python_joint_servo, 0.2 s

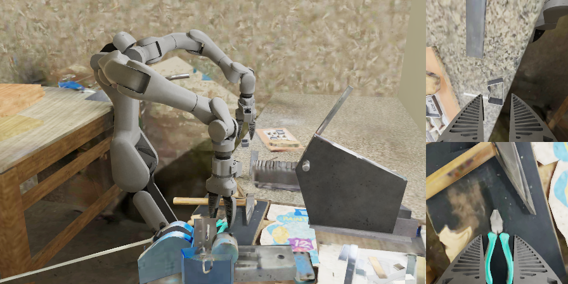R joints 34 -70 -142 -110 44 -56 40, 422 -399 19, -1 -3 -100, 87 -50 0, 62. L joints -22 61 130 -107 -9 51 -67, 471 412 45, -3 25 -97, -99 -12 0, 56. Camera 533 -1766 812, -10 93 -34, 99 10 0
right.servo_j([0.593, -1.218, -2.482, -1.925, 0.765, -0.978, 0.702])
right.gripper.move(0.062)
left.servo_j([-0.390, 1.064, 2.266, -1.864, -0.162, 0.884, -1.161])
left.gripper.move(0.056)

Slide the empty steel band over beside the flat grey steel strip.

right.servo_j([0.647, -1.228, -2.498, -1.945, 0.744, -1.000, 0.745])
right.gripper.move(0.064)
left.servo_j([-0.378, 1.054, 2.265, -1.850, -0.176, 0.876, -1.141])
